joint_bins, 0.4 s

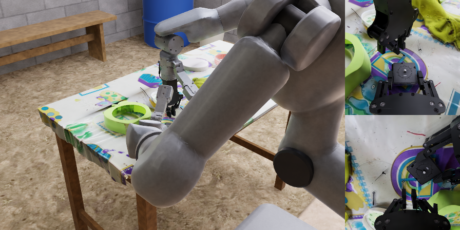R joints 73 -5 -105 -40 -13 -32 67, 478 7 46, -2 -2 -100, 18 98 -2, 10. L joints -21 42 59 -81 -34 -2 -22, 433 57 28, 45 -77 -45, -86 -50 0, 47. Camera -249 744 658, 60 -61 -52, -72 -70 0

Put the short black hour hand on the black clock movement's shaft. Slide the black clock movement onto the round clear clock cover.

123 123 129 144 130 131 129 38 128 128 128 128 128 128 128 12
